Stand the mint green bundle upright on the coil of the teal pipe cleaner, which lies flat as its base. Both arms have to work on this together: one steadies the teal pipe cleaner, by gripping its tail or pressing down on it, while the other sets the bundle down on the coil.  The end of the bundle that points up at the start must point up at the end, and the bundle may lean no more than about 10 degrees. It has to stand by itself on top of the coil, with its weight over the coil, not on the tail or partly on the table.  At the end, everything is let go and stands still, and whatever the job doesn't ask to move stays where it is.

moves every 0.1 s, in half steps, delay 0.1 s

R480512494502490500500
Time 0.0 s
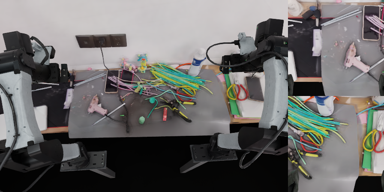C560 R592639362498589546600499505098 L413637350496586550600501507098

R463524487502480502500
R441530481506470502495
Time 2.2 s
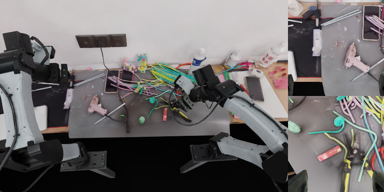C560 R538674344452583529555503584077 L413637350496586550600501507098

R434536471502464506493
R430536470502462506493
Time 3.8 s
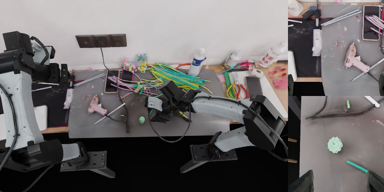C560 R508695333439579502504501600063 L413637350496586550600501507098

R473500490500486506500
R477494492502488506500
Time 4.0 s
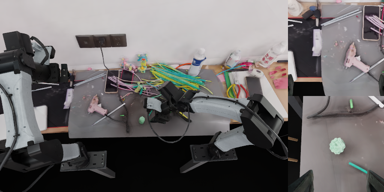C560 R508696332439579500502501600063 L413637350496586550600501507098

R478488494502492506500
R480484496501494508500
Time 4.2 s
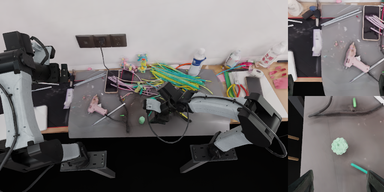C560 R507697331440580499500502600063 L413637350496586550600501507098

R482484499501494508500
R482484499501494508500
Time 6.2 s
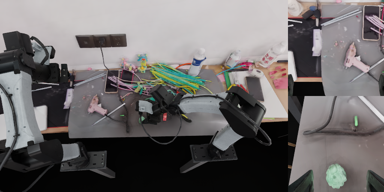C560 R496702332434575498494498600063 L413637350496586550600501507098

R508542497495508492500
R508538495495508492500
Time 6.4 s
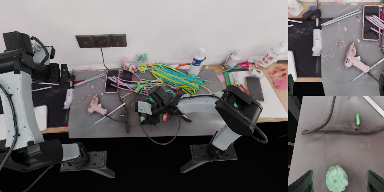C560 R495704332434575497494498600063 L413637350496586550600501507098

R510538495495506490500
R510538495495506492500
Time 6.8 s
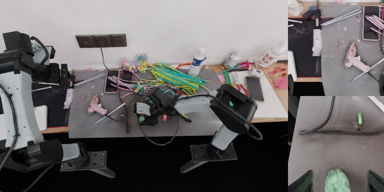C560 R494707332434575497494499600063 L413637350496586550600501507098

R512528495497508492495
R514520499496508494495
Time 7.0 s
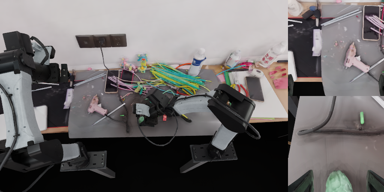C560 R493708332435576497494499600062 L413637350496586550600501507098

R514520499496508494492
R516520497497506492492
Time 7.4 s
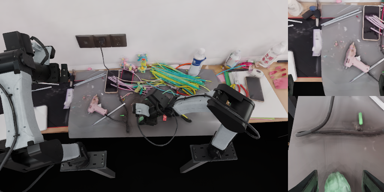C560 R493708332435576498495498600052 L413637350496586550600501507098

R514518495496504494500
R512514495496502496500
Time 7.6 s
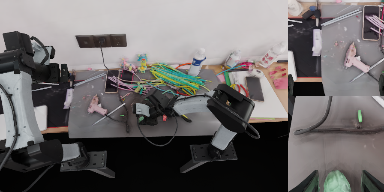C560 R494709332436577498496499600051 L413637350496586550600501507098

R506508496
R504504498498500498495
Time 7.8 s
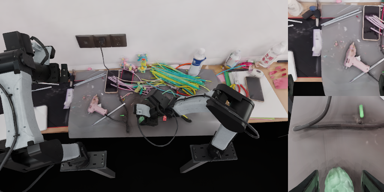C560 R495710332437577498497500600051 L413637350496586550600501507098

R502502498500500500495
R500500500500500500492
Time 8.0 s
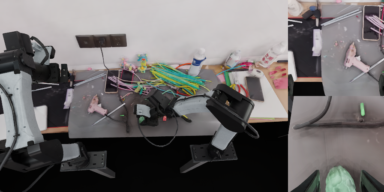C560 R495710332437578498497500600047 L413637350496586550600501507098

R500500500500500500492
R500498502500500500492
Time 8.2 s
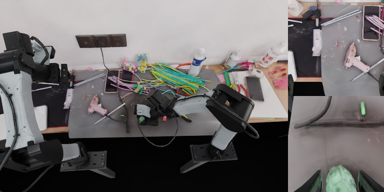C560 R495711331437578498497500600041 L413637350496586550600501507098

R500498502500500500492
R500498502500500500492
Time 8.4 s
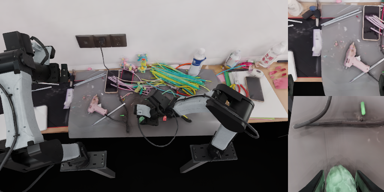C560 R495711331437578498497500600036 L413637350496586550600501507098

R500498500500500500492
R500498502500500500492
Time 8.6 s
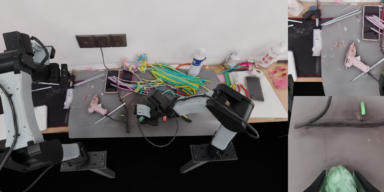C560 R495711331437578498497500600030 L413637350496586550600501507098

R500498502500500500492
R498498502500500500492
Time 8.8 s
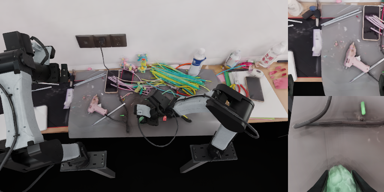C560 R495711331437578498497500600025 L413637350496586550600501507098

R498498502500500500492
R498498502500500500492
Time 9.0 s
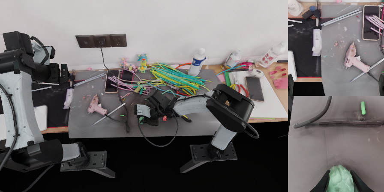C560 R495711331437578498497501600021 L413637350496586550600501507098

R498498502500500500492
R498498502500500502492
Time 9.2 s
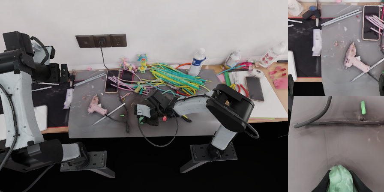C560 R495711331437578498497501600020 L413637350496586550600501507098

R498496502500500502495
R498498502500500502506
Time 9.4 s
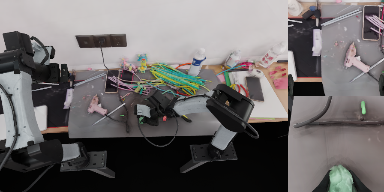C560 R495711331437578498497501600019 L413637350496586550600501507098

hold
hold
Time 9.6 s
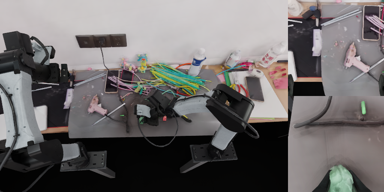C560 R495711331437578498497501600019 L413637350496586550600501507098

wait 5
R496488500502500504500 L512510501502508498496
R496478502504500506500 L526518500504518498500
R496462502507500509500 L546532500506532496490
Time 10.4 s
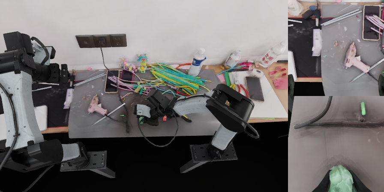C560 R495710331437578498497501600019 L413638350496587550600500507095

R494446504509500513500 L564532497510544495492
R491428507513500517500 L577536496513552493488
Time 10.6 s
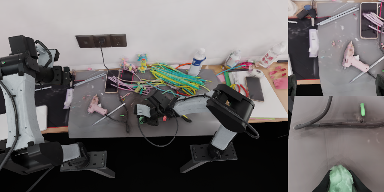C560 R495709332436577498497500600019 L416642350500586551600500500089

R491422507514500519500 L581538497513556493492
R495424512514500519500 L583538497513558493489
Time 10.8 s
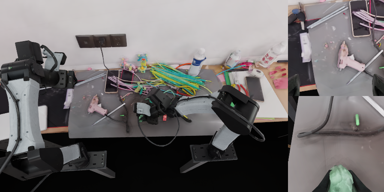C560 R494704332433574501497497600019 L421646350508585552599498489081

R501428514514500521500 L583538497513560491492
R504440520513496517500 L583538497513560491488
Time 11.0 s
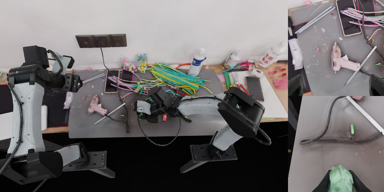C560 R493699333429571503497493600019 L426650351516584552597497475074

R512450525509492511500 L585538497515560491492
R518464528506484502500 L585538495515560491489
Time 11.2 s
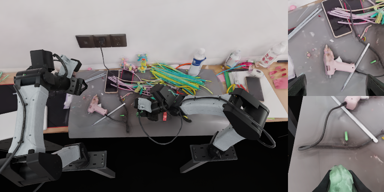C560 R493696335427568504498492600019 L432654351525582551593496462066

R512460531506478500500 L583538493515560491492
R507458541508474503500 L583536493515558491488
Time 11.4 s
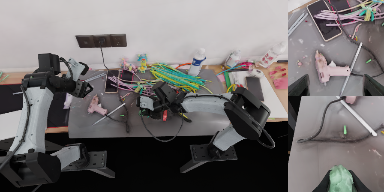C560 R496695337428570501496494600019 L437658351533580549586495450059

R509472541506472500500 L583536493515558491492
R515488541504470496500 L581538491513558489489
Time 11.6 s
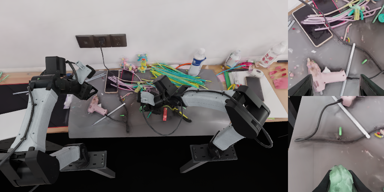C560 R497692341429571498492495600019 L443662352541578547579496438052

R517490541504468498500 L581540491513558489492
R515488543506468500500 L581544493511560489489
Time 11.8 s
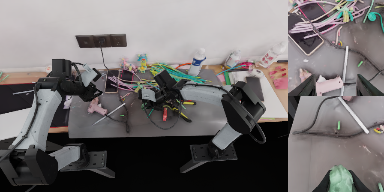C560 R499693344432573492486498599019 L449665352548576543570497428045

R515486543506468500500 L581544491511560489492
R513490541506468500500 L579544490511560489489
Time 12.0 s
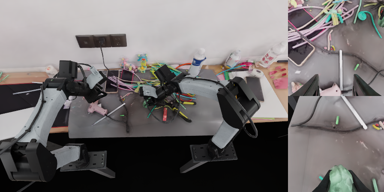C560 R501693348435575487480501598019 L454670352555574538559497419037

R513492543508468501500 L579544488511558489492
R513496539508470501500 L579544488513558489488
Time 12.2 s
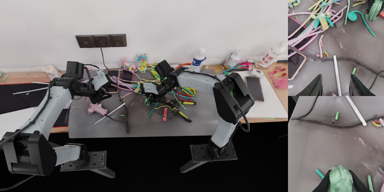C560 R503694351438576481475503597019 L460674353561573531547498412030

R513498537508470501500 L577544486511558489492
R513504537508474503500 L576544484511558489489
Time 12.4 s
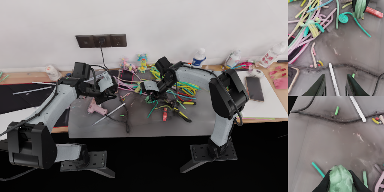C560 R505694354440577477469504595019 L466678353566571524534500406022

R513510539508478503500 L575542486511558487492
R513518533506484504500 L576540484513558487490
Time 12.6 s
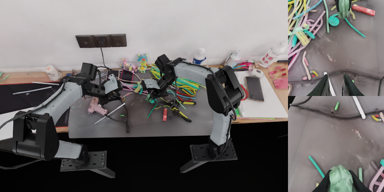C560 R506695357442577474464505593019 L471683353570570516521501402015

R510522529506488504500 L577536486513558485494
R506522521506492504500 L581532489515554485490
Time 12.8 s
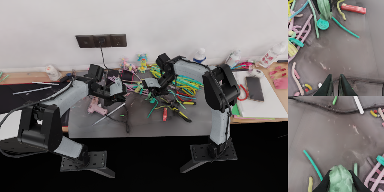C560 R507697360443578473461504592019 L477688351572569506508501400007

R505518514504494504500 L583526493517552483494
R501508510504496504500 L560506497515536485500
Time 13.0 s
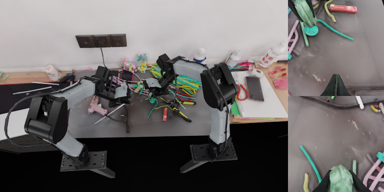C560 R508700361443578472460504592019 L483693350573568497494502400000

R502502506502496504500 L561506495511522487500
L562508497509512489500
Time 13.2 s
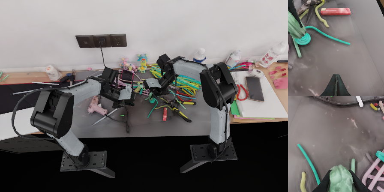C560 R508701361443578472460503592019 L487695350574567493486505401000

L565518487501508492500
L550528478492502495500
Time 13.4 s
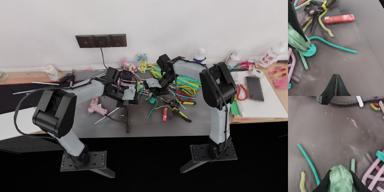C560 R508701361443578472460503591019 L493695351576565494482513402000

R500498502 L532528479490498499500
R498498502 L524524480488498501500
